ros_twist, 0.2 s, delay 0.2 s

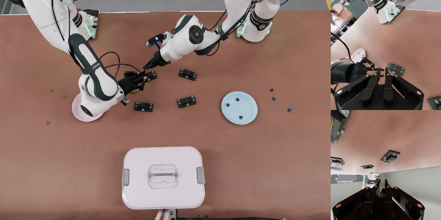R 335 -105 111, -69 61 -38, -67 -74 2, 16. L 316 -88 148, -11 -60 -79, -70 61 -37, 18. Camera 869 28 1034, -35 -3 -94, -1 100 -2

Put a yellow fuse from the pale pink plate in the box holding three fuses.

right_twist: {linear: {x: -0.002, y: -0.001, z: 0.003}, angular: {x: 0.00, y: 0.00, z: 0.00}}
right_gripper: {position: 0.000}
left_twist: {linear: {x: 0.012, y: 0.001, z: -0.031}, angular: {x: 0.00, y: 0.00, z: 0.00}}
left_gripper: {position: 0.018}
